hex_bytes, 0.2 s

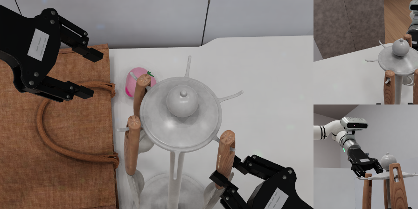R 79 440 157, -79 -18 58, 59 1 81, 23. L -79 377 247, 75 66 -4, -17 13 -98, 41. Camera 774, 0 88 48, 100 0 0

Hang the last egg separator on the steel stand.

7C48077FD800800800FFF800800800800800800545
